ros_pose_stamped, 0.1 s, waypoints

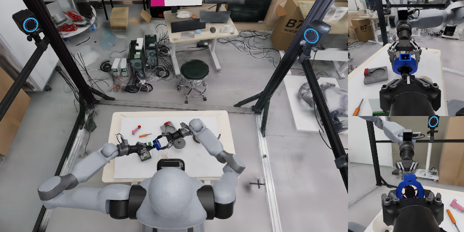R 420 104 194, -32 90 -29, 94 33 1, 76. L 402 130 185, 28 -83 -49, -94 -33 2, 7. Camera -157 -11 1459, 54 0 -84, -1 -100 0
right_pose: {position: {x: 0.4200, y: 0.1036, z: 0.1939}, orientation: {x: -0.461, y: -0.657, z: -0.347, w: 0.485}}
right_gripper: {position: 0.0760}
left_pose: {position: {x: 0.4017, y: 0.1297, z: 0.1846}, orientation: {x: 0.706, y: -0.497, z: 0.407, w: 0.300}}
left_gripper: {position: 0.0074}

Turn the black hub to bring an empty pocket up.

right_pose: {position: {x: 0.4116, y: 0.1051, z: 0.1947}, orientation: {x: -0.452, y: -0.660, z: -0.344, w: 0.492}}
right_gripper: {position: 0.0353}
left_pose: {position: {x: 0.4016, y: 0.1282, z: 0.1888}, orientation: {x: 0.673, y: -0.524, z: 0.494, w: 0.171}}
left_gripper: {position: 0.0000}
